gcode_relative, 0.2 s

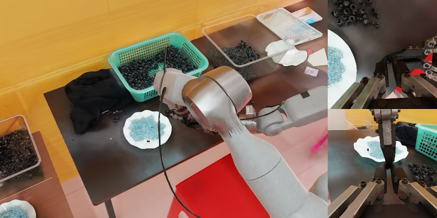R 567 123 61, 60 76 -24, 80 -58 16, 11. L 571 131 72, 7 -31 -95, -60 -77 20, 9. Camera -50 591 1031, 57 -33 -75, -50 -87 0

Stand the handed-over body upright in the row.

T1 G91 G1 X1.0 Y-1.0 Z0.2 A0.0 B0.0 C-0.2 S3.5
T2 G91 G1 X0.4 Y-0.2 Z0.3 A-0.1 B-0.1 C-0.1 S23.5
